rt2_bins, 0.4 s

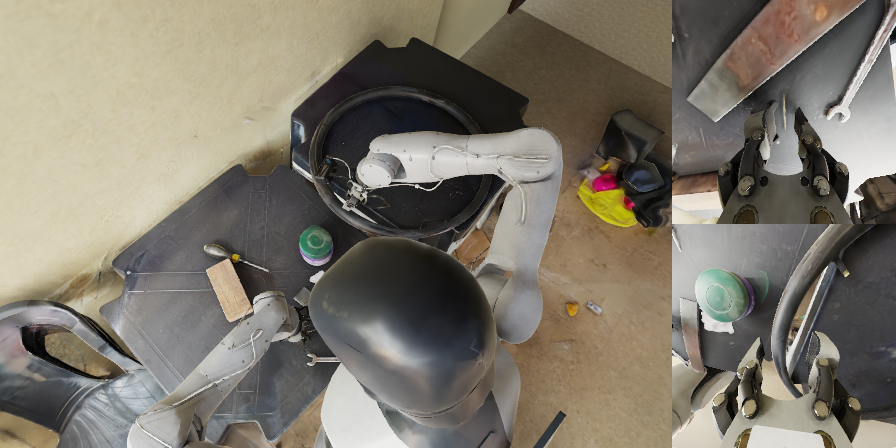R 458 -313 162, 29 13 -95, 39 -92 -1, 62. L 296 16 16, -13 -23 -97, -87 50 -1, 21. Camera 59 127 1198, 32 -31 -90, -69 -72 0

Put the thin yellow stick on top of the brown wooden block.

0 128 128 128 128 128 128 121 128 128 125 128 128 128 210
